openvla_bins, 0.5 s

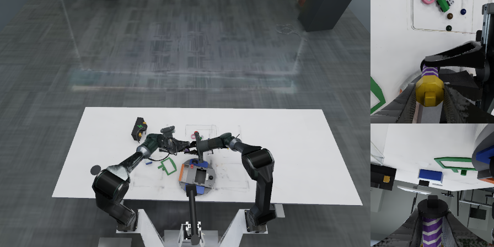R 11 144 1038, -88 28 39, 12 92 -38, 19. L -23 130 993, 45 28 85, 89 -24 -40, 28. Camera 1059, -2 -53 -85

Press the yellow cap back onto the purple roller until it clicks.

128 129 128 128 127 128 0 125 127 124 129 128 128 115
